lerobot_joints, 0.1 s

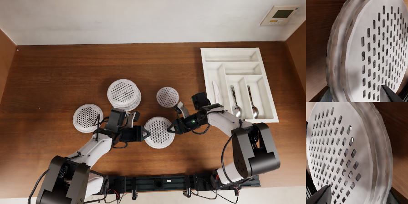R joints 13 98 45 -34 -47 -9, 230 -67 63, -13 73 -67, 33 -60 -72, 47. L joints -19 81 27 -11 41 -23, 209 62 63, 8 -73 -68, -11 -68 72, 42. Camera 35 45 931, 36 -3 -93, -3 -100 2
{"right_j1.pos": 12.8, "right_j2.pos": 97.7, "right_j3.pos": 44.8, "right_j4.pos": -33.6, "right_j5.pos": -47.5, "right_j6.pos": -9.2, "right_grip.pos": 51, "left_j1.pos": -19.2, "left_j2.pos": 80.9, "left_j3.pos": 27.2, "left_j4.pos": -10.7, "left_j5.pos": 41.0, "left_j6.pos": -23.1, "left_grip.pos": 45}

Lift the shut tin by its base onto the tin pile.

{"right_j1.pos": 15.1, "right_j2.pos": 94.7, "right_j3.pos": 52.1, "right_j4.pos": -39.3, "right_j5.pos": -52.7, "right_j6.pos": -7.0, "right_grip.pos": 49, "left_j1.pos": -15.1, "left_j2.pos": 78.1, "left_j3.pos": 35.6, "left_j4.pos": -20.3, "left_j5.pos": 46.5, "left_j6.pos": -16.5, "left_grip.pos": 45}
